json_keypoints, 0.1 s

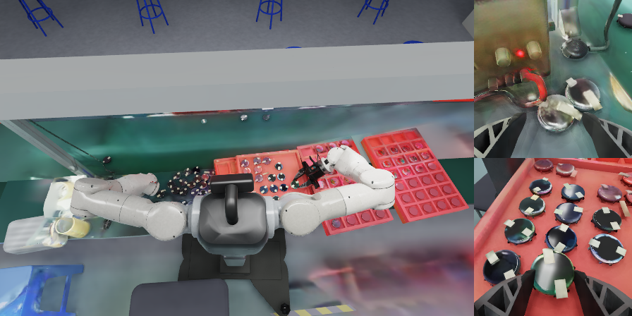R 241 -331 101, -21 67 -71, 95 30 0, 39. L 279 557 32, 22 67 -71, 95 -31 0, 57. Camera -195 0 1253, 46 -3 -89, -6 -100 0
{"right": {"points": [266.7, -411.8, 186.3, 212.9, -340.0, 101.3, 268.9, -322.4, 101.0]}, "left": {"points": [253.1, 476.8, 117.5, 315.8, 545.1, 32.1, 242.4, 569.2, 32.4]}}

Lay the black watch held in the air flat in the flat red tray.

{"right": {"points": [266.7, -411.8, 186.2, 231.4, -334.1, 101.2, 250.5, -328.1, 101.1]}, "left": {"points": [254.7, 477.2, 118.4, 318.1, 545.3, 33.2, 243.8, 569.6, 33.2]}}
